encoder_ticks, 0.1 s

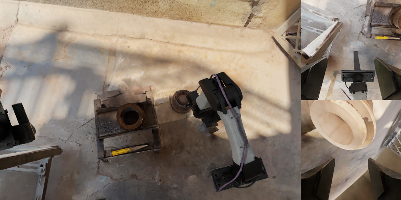R joints 8 157 63 -7 42 6, 244 -388 145, -5 -69 -73, 14 -72 67, 60. L joints 11 86 111 -86 5 10, 283 354 672, 48 0 -88, 0 -100 0, 86. Camera 100 16 1328, 27 -7 -96, -24 -97 0
2140,3837,2767,1963,2529,2112,60,2170,3032,3310,1065,2108,2157,86

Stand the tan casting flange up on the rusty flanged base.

2224,3962,2858,1875,2771,2310,60,2170,3032,3310,1065,2108,2157,87
